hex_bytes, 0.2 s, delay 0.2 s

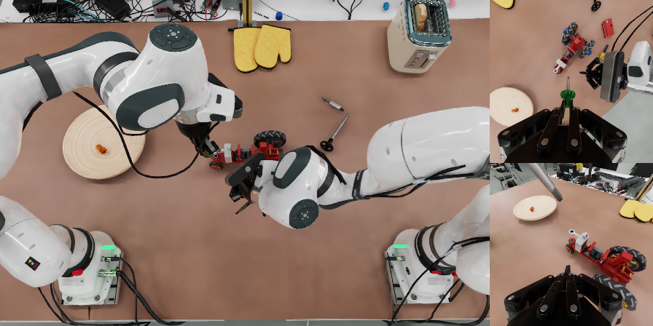R -31 897 288, -41 78 48, 74 -2 67, 0. L -119 702 306, -2 100 -9, 65 -6 -75, 14. Camera 1045, -1 93 36, 100 1 0

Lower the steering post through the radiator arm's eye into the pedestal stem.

800800800800800800FFF97178293279E5E861FFFF
